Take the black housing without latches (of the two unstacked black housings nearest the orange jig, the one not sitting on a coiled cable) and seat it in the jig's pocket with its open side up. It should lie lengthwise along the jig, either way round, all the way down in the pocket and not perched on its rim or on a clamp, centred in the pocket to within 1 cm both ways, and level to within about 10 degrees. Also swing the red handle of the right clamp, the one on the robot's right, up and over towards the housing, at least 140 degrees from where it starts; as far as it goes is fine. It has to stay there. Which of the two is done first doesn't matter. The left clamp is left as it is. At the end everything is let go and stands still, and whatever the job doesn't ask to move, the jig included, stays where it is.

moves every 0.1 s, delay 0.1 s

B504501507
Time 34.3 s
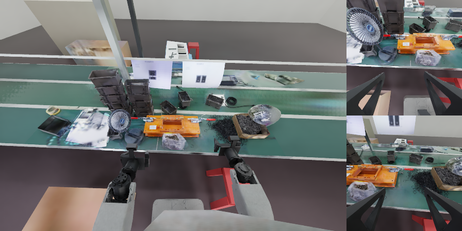C552 R581652323497536593600498504089e579643164 L460651301500559581600500500089e463637150 E500551

B509503512
B514505516
B517506518
B518507519
B518507519
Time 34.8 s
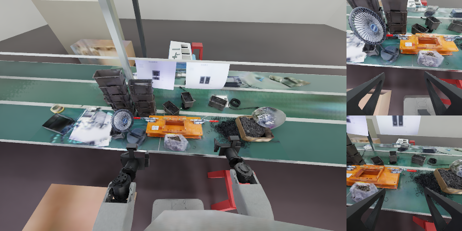C551 R573647327498536593600498503089e570638168 L452646306500559580600500500089e455631155 E500551

B518507519
B518507519
B519506518
B519506519
B519506519
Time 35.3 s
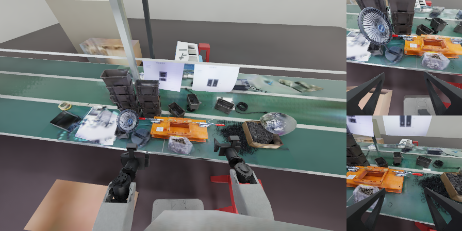C552 R573653325497536593600498504089e571644166 L452653303499559580600500500089e455638152 E500551

B518507519
B518507518
B518507518
B518507518
B519507519
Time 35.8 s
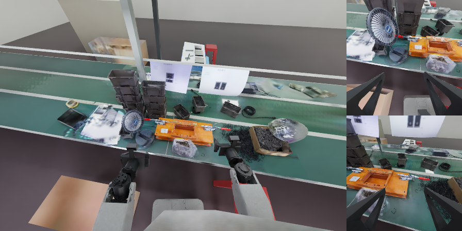C552 R578654327497536593600498504089e576645169 L457653306499559580600500500089e461638155 E500551

B519507519
B519507519
B519507519
B518507519
B518506519
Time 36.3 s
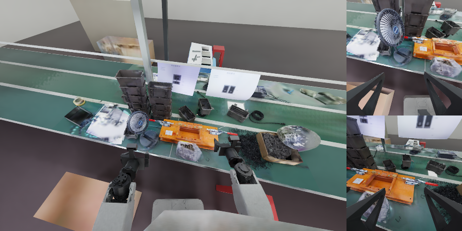C552 R575651333497536593600498504089e574642174 L454650311499559580600500501089e458636160 E500551

B518506519
B518506518
B519507518
B519507518
B519507519
